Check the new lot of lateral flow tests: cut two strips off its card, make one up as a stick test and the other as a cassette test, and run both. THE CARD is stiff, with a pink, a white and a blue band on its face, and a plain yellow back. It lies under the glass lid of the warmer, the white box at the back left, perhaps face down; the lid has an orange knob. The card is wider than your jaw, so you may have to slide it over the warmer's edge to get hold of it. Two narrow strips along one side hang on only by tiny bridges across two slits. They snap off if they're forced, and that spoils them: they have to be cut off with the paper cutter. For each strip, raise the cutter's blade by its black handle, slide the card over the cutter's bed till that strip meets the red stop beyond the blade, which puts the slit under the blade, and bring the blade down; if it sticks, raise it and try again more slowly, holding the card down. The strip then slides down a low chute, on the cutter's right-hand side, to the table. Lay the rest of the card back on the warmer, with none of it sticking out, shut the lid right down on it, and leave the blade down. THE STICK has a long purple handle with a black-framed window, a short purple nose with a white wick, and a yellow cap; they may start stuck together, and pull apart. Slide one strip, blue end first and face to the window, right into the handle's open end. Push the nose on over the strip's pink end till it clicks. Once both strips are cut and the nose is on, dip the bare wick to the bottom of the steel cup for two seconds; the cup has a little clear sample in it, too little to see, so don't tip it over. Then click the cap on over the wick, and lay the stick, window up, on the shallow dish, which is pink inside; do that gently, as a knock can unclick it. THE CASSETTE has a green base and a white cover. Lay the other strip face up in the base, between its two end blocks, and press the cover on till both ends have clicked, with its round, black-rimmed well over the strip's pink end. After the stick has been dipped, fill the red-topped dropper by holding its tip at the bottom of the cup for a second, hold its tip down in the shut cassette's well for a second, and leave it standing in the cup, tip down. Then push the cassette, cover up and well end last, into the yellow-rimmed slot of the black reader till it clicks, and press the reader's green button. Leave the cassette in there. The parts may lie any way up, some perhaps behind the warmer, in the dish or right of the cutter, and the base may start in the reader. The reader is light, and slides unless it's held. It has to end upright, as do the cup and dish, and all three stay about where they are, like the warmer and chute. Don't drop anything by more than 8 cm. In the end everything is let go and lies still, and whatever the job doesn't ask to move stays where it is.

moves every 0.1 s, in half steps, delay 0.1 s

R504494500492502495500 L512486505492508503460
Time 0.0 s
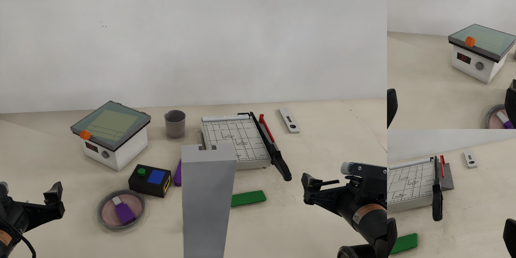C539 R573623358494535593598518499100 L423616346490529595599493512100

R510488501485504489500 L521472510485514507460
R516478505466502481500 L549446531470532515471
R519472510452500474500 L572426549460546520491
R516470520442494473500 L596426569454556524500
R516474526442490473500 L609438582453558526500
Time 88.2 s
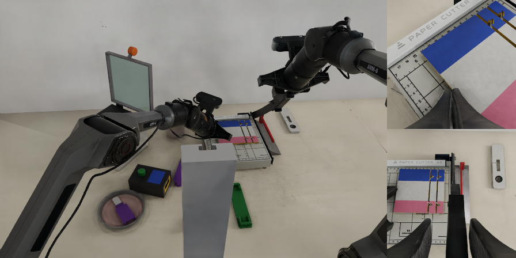C539 R557602414493581558599502510034 L520651434539572557582501443000

R513546469478500494500 L552504505509506493500
R513544471478500494500 L546504504507504493500
R513544471478500494500 L540502506507504493500
R510538473480500494500 L534502505507504495500
R508538475480500494500 L524502504505502494500
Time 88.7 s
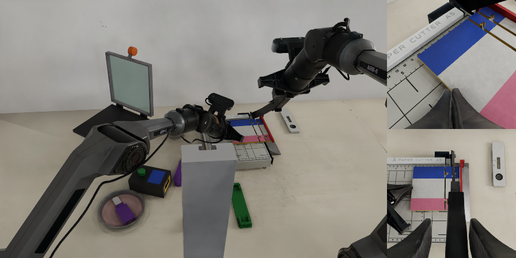C539 R557603413493582557599502510034 L529651435544567559580501440000

R508536475480500494500 L524504500
R510536475480500494500 L522506496
R512536477482500494500 L523506494
R510536477482500494500 L515506491
R510534477482500494500 L509504489498502500500
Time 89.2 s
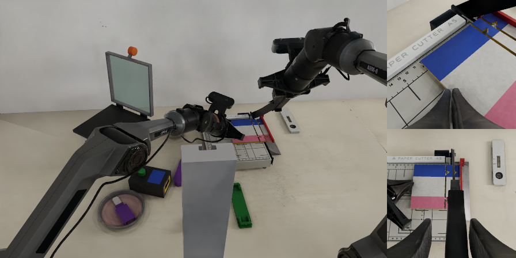C539 R557603413493582556599502510034 L530650436545566561580501440000

R510534477482500494500 L501500488496500500500
R510534477482500494500 L493498487494498501500
R510534477482500494500 L491498489494498501500
R510534477482500494500 L491494493
R510530481484500497500 L492492497
R507524489490500497500 L492494499
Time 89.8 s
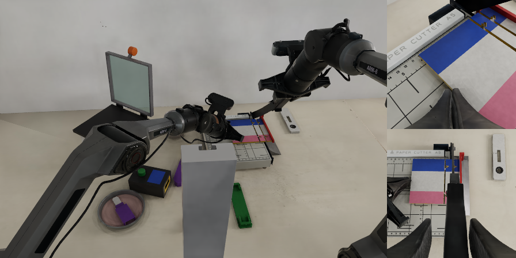C539 R558605411494585553599501510034 L529651435544567560580501440000

R505514494 L494494499
R502508498 L494496499
R502506500 L494496501
R502504500 L494496501
R502504500 L496494502
R502504500 L496494502
R502504500 L494496501
R502504500 L494494501
R502504500 L494494501
R502504500 L496496502
L496494502
L494494501
L494494501
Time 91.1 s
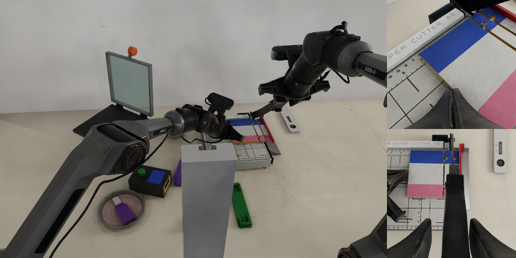C539 R558607410494586550599501510034 L529650435544567559580501440000

L496494502
L494494501
L494496501
L494496501
L494494501
L494494501
L494494501
L496494502
L494496501
L496496502
L496494502
R500500500500500500467 L496496502
R500500500500500500467 L496496502
R498500500500500500481 L496496502
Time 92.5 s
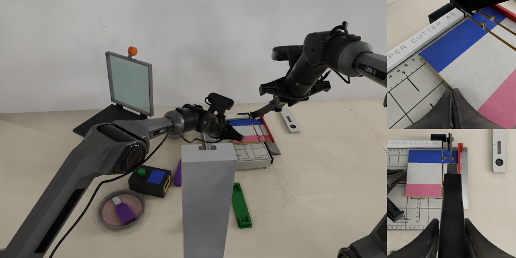C539 R559607410495586550600500510017 L529650434544568559580501440000

R496500500500500500484 L496496502
R496500500500500500484 L496496502
R498500500500500500484 L496496502
L496496502
L498496502
hold
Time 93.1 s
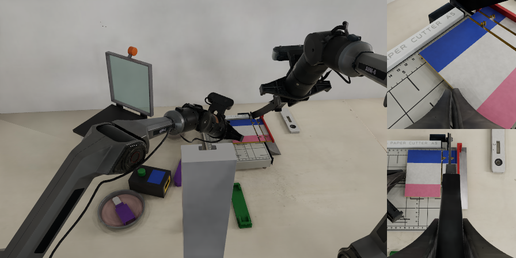C539 R559607410495586550600500510017 L529650434544568559580501440000

hold
R501538470494500499490
R503576442488498499490
R504586438486498499490
R503586440480500498490
R503584446478500498490
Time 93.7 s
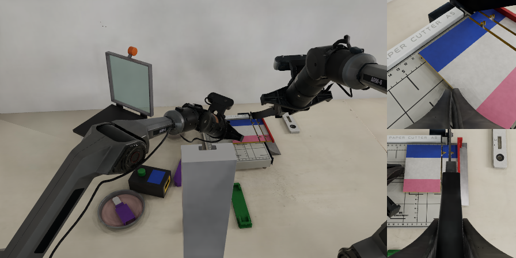C539 R560612406495585552600501509018 L529650434544568559580500440000

R502582452478500498490
R502588452478498496490
R503596450474498496490
R503604446472500497490
R502600452474500498490
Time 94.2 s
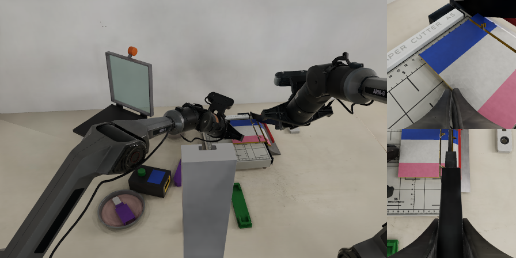C539 R560621400495587549600501509018 L529650434544568559580500440000

R501590462478498496490
R501584468480498496490
R501578472482498496490
R500570478486498499490
R499556484488498499490
